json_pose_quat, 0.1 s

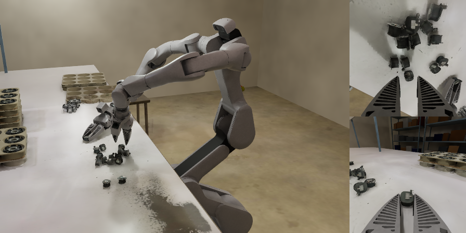R 514 -240 20, 71 60 -36, 65 -76 1, 33. L 379 -24 70, -7 -47 -88, 84 -50 20, 45. Base. Camera 750 1663 820, -34 -88 -34, -93 36 0
{"right": {"position": [0.514, -0.240, 0.020], "rotation": [0.192, -0.775, -0.286, -0.530], "gripper": 0.033}, "left": {"position": [0.379, -0.024, 0.070], "rotation": [0.195, 0.854, 0.460, -0.145], "gripper": 0.045}, "base": [0.000, 0.000, 0.000]}

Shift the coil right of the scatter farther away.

{"right": {"position": [0.515, -0.239, 0.016], "rotation": [0.194, -0.774, -0.285, -0.531], "gripper": 0.058}, "left": {"position": [0.382, -0.026, 0.074], "rotation": [0.197, 0.855, 0.458, -0.144]}}
